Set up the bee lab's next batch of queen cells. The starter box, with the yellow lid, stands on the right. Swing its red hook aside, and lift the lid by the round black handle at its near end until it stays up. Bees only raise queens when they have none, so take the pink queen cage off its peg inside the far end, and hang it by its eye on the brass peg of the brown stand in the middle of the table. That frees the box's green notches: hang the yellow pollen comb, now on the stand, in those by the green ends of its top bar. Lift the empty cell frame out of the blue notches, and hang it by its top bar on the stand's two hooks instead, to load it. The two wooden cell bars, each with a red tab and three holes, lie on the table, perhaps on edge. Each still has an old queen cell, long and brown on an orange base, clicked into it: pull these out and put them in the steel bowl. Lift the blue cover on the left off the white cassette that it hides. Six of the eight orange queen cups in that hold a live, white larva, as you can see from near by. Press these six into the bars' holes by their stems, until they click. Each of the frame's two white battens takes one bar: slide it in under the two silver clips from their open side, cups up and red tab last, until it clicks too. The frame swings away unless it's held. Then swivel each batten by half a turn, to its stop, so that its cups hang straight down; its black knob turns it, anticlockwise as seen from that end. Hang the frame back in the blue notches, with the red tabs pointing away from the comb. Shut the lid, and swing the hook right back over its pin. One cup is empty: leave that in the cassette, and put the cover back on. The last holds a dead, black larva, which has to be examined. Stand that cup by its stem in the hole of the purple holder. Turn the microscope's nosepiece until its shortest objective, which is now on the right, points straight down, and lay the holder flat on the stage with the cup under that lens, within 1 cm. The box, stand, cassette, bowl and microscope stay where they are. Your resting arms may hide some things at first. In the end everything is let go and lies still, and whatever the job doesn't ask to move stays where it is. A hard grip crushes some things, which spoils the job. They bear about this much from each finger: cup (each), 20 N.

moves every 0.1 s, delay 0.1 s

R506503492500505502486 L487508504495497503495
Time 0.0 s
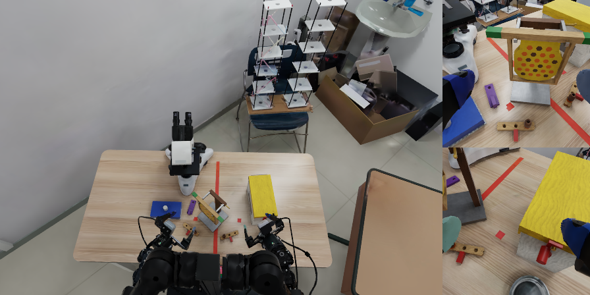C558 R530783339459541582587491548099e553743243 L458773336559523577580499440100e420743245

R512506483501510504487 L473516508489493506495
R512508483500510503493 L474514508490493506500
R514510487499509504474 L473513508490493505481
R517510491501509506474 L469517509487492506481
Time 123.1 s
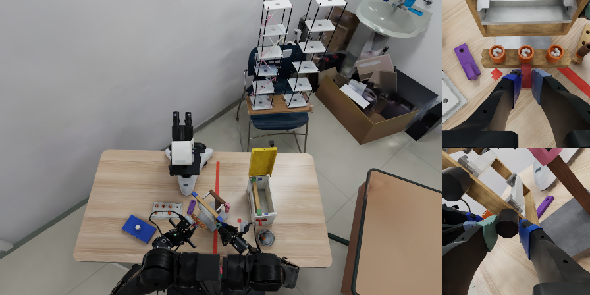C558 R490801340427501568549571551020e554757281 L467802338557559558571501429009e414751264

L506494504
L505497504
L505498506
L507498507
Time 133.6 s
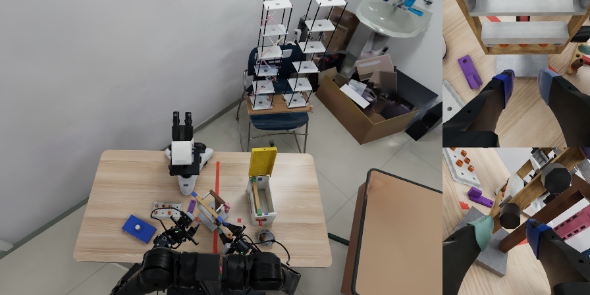C558 R492801337427502568546428552033e554758276 L469796340557557559572500430024e414751264

R508498496e499500485
R508500495
R505498495
R506499496
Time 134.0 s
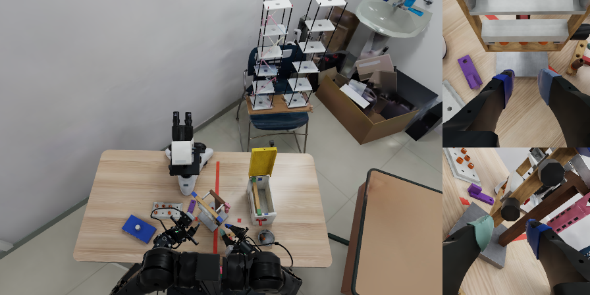C558 R495801335427502569546428551033e554757272 L469796340557557559572500430024e414751264

R506499496
R506499499e499499492
R504499500e498500493
R502499501
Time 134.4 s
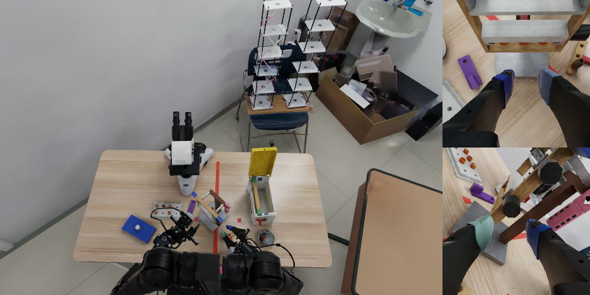C558 R497801334427502568546427551033e555757271 L469796340557557559572500430024e414751264

hold
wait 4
L510510495501505500500
L521520491502510500500
L523525489500511501500
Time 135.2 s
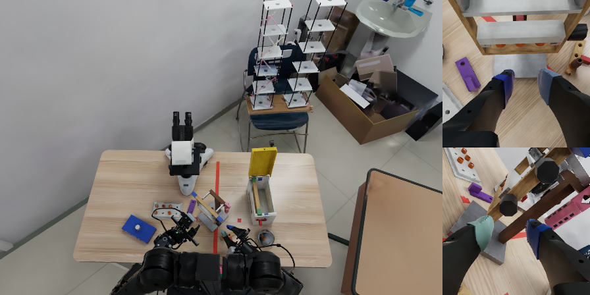C558 R497801334427502569546427551033e554757270 L471798339560556557568501427024e414752265

L522524489500510500510
L523525488500511500510
L522525486499511500506
L521524488499511500500
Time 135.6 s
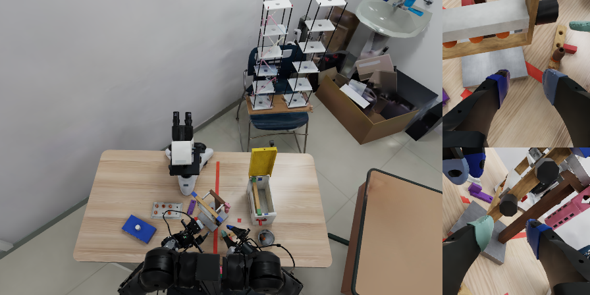C558 R497801334427502569546427551033e554757270 L480808334568556547556501417033e418756268

L520523489500511500500
L518520491500510500500
L514516493499507501500
L512512497500505501500
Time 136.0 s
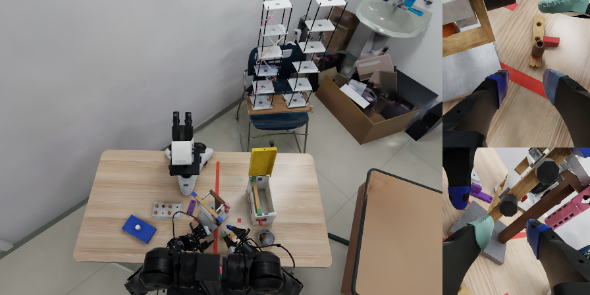C558 R497801334427502569546427551033e554757270 L487816329574556537544501410033e422759272

L512510499500505500500
L510509500500505500500
L508507501500504500500
L507506500500503500500
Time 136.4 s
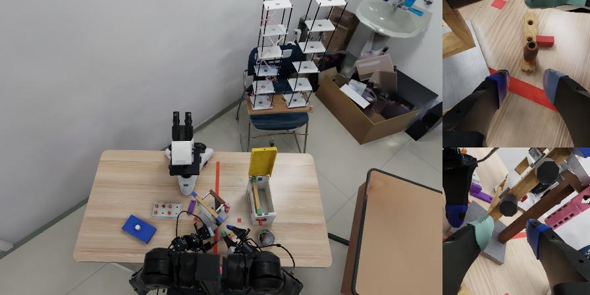C558 R497801334427502569546427551033e554757270 L491820329576557532538500408033e424761275

L507505500500503501500
L507505499500503501500
L507505500501503500500
L505504500
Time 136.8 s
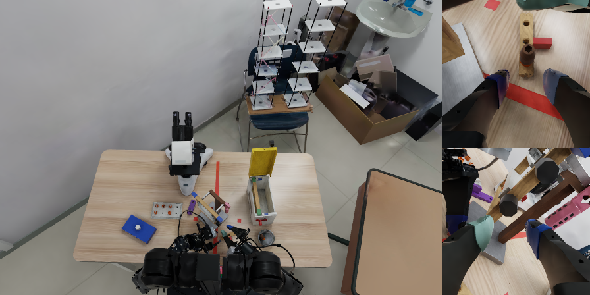C558 R497801334427502569546427551033e554757270 L493822328577557529535501406033e426762277

L503502500
hold
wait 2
L506508502
L509515503
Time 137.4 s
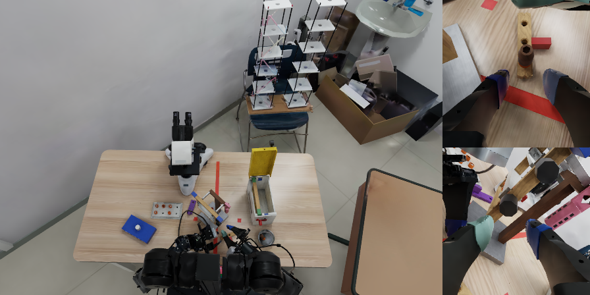C558 R497801334427502569546427551033e554757270 L494823328577557528534501406033e427763278

L508515503
L505512502
Re496501494 L503506502
Re496501494 L501502501
